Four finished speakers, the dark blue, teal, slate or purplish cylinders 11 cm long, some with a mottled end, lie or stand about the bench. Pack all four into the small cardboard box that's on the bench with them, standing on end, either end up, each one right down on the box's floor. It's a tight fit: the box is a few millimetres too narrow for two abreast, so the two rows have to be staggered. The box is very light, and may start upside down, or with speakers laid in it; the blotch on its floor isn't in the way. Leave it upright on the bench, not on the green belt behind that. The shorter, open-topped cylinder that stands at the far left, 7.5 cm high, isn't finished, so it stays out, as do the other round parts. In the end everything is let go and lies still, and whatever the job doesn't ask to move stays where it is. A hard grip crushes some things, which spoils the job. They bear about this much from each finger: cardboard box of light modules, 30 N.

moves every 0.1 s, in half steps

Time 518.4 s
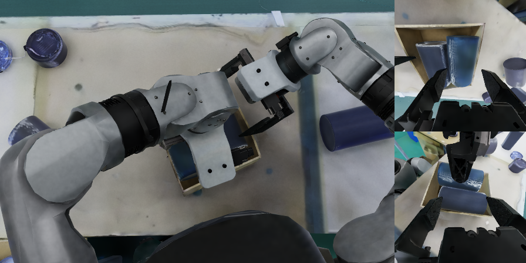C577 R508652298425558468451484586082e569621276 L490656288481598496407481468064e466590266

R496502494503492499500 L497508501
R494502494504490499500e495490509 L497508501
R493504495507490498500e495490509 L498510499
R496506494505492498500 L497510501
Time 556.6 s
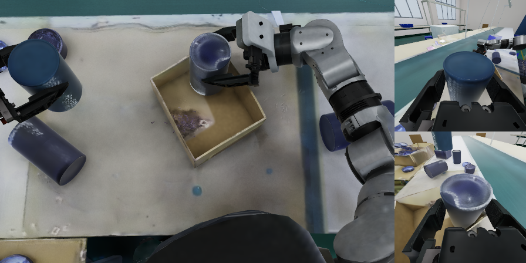C577 R502653320404528505504497600064e557633275 L452631303583517553554501416063e433616238

R497502514
R496502516
R497502514
R497500514
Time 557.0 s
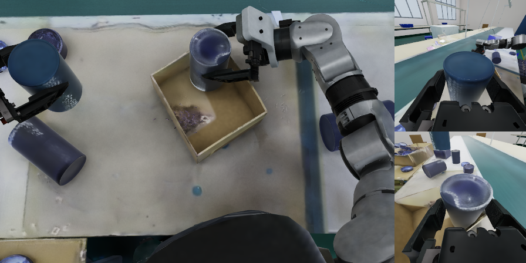C577 R502654323404528505504497600064e555633277 L452631303583517553554501416063e433616238

R497500514
R496500511
R496500511
R496500511
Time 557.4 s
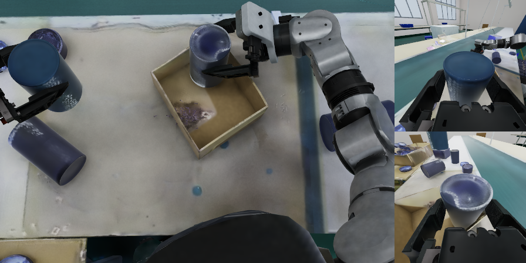C577 R502654325404528505504497600064e553631278 L452631303583517553554501416063e433616238

R497500514
R498500512
R498502512
R498504512
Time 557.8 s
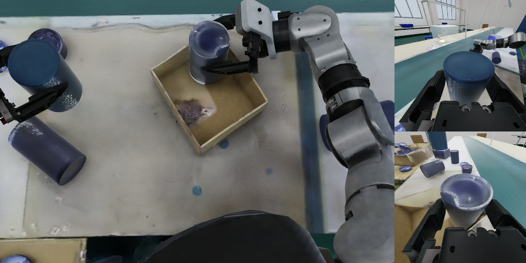C577 R502654326404527504503497600064e550630281 L452631303583517553554501416063e433616238

R497508514
R500508511
R502508507
R503508503
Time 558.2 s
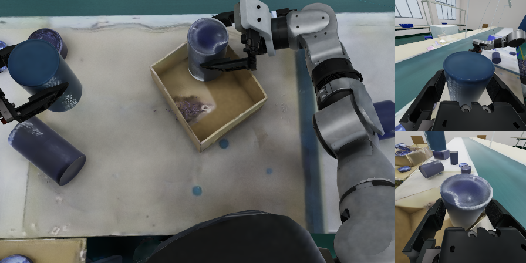C577 R502654327404526504503496600064e546627283 L452631303583517553554501416063e433616238

R503508503
R501506504
R501506504
R501506503e508504496
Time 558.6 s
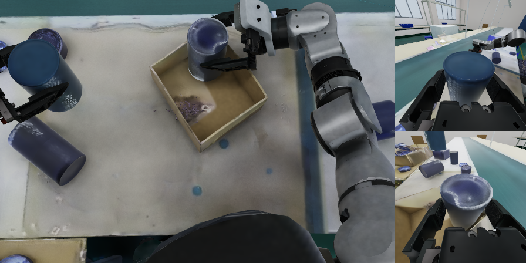C577 R501654327404527504503496600064e545626284 L452631303583517553554501416063e433616238

R501506503e508504496
R501504504
R501506503
R501506503
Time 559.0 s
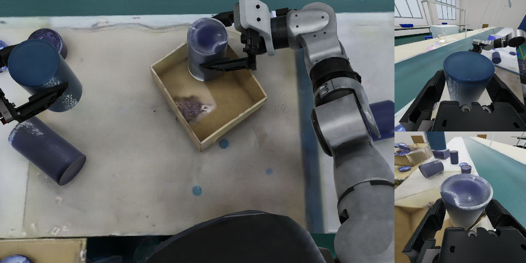C577 R501654327404527504503496600064e545627283 L452631303583517553554501416063e433616238

R501506503
R501506503
R502502501501502498514
R500500500500500500510
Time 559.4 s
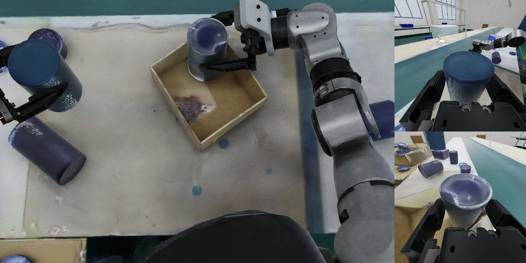C577 R502654327404527505504496600069e545627283 L452631303583517553554501416063e433616238

R501486498500498500507
R503472497
R508438496500498500508
R510412495500498500508
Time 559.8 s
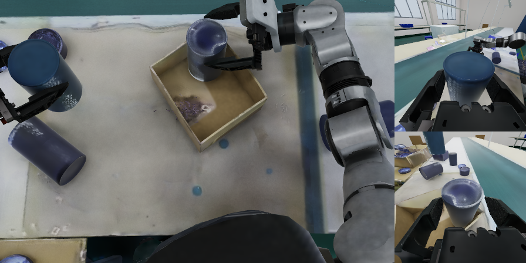C577 R504649328404527506505495600078e551630280 L452631303583517553554501416063e433616238

R523394485500496500505
R532390475
R545390469
R548390466e569454486
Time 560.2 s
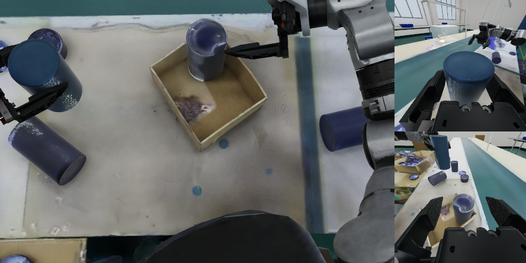C577 R511631325404528506505494600081e561627278 L452631303583517553554501416063e433616238

R540412472e557454491
R528434476
R508468484494498504500
R507486492
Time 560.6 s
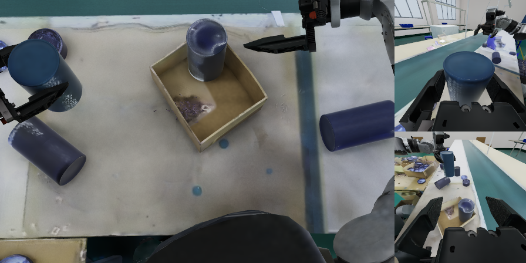C577 R515621322404527504503495600081e568621277 L452631303583517553554501416063e433616238

R503494497
R504498499
R504498499
R504498499
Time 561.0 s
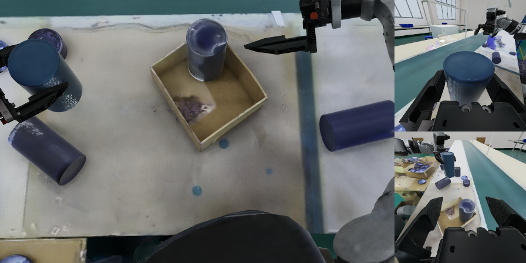C577 R515620322404527505503495600081e568621276 L452631303583517553554501416063e433616238

hold
hold
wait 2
R503506499499498496500e500498500
R507524492500498483500e506496496
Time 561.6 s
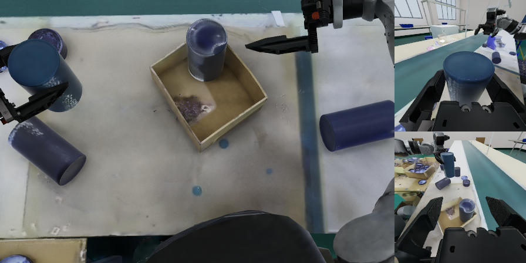C577 R516621322404528505504496600081e569621276 L452631303583517553554501416063e433616238

R518552481499498461500e514492490
R529580468500498441500e523488485
R545598459499496425500e528482480
R564608453501494415500e532476477
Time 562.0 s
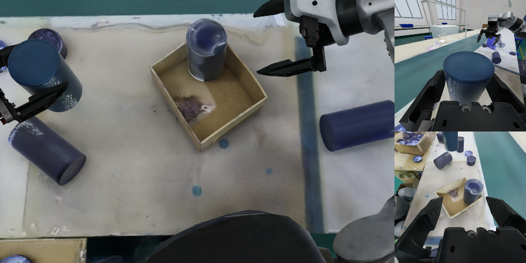C577 R519631317415553503501495600081e572619274 L452631303583517553554501416063e433616238

R582608449503494408500e532472475
R597602443507494405500e531470473
R606586441508492407500e529466472
R608566443512490413500e526464475
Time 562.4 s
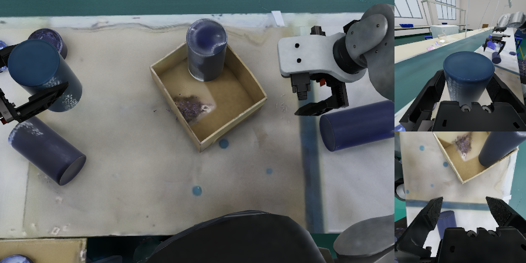C577 R535650305462593502492495600081e579612269 L452631303583517553554501416063e433616238

R602546447514488420500e521464478
R590528451514486431500e516466480
R577516458512486443500e512468483
R562508465510486455500e509472486
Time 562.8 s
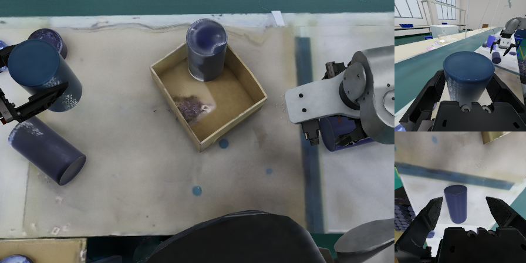C577 R548656296500600507479493598081e582606265 L452631303583517553554501416063e433616238

R544502473510488467500e506478489
R528502482507492481500e505488493
R515502493503498491500e502496494
R508502501
